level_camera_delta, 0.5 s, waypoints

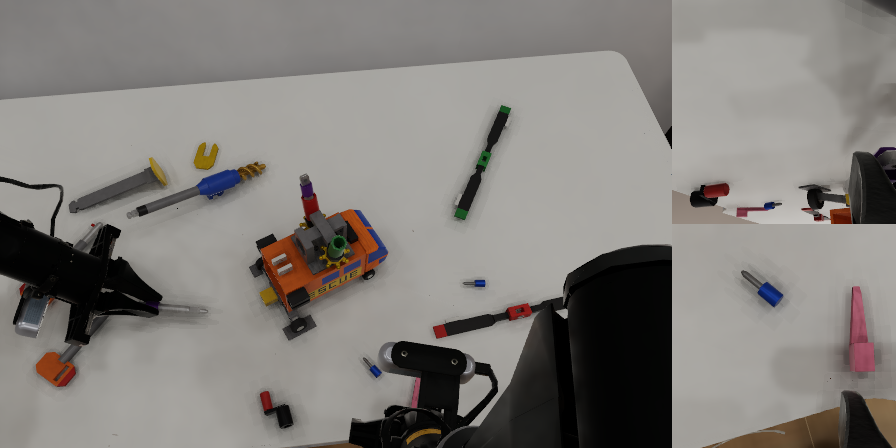R 89 662 145, 5 90 43, 99 2 -16, 27. L -233 682 294, 67 74 -4, 7 -1 100, 12. Camera 718, 0 86 51, 100 0 0

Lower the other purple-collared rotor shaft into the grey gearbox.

R499500500499499500499 L502486495499501498490
